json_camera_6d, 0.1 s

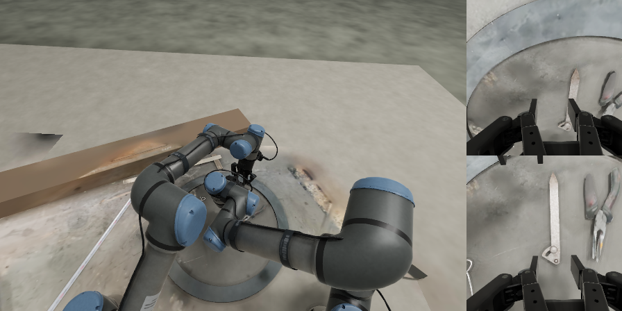R -25 243 987, 13 49 86, 79 48 -39, 42. L 31 141 1074, -22 81 54, 79 47 -38, 41. Camera 977, 3 -66 -75
{"right": {"position": [-0.025, 0.243, 0.987], "rotation": [0.601, -0.729, 0.327, 0.789, 0.476, -0.388], "gripper": 0.042}, "left": {"position": [0.031, 0.141, 1.074], "rotation": [0.569, -0.344, 0.747, 0.792, 0.475, -0.384], "gripper": 0.041}}

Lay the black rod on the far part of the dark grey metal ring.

{"right": {"position": [0.014, 0.229, 0.981], "rotation": [0.718, -0.635, 0.283, 0.685, 0.574, -0.450], "gripper": 0.043}, "left": {"position": [0.031, 0.140, 1.074], "rotation": [0.569, -0.344, 0.747, 0.792, 0.475, -0.385], "gripper": 0.041}}
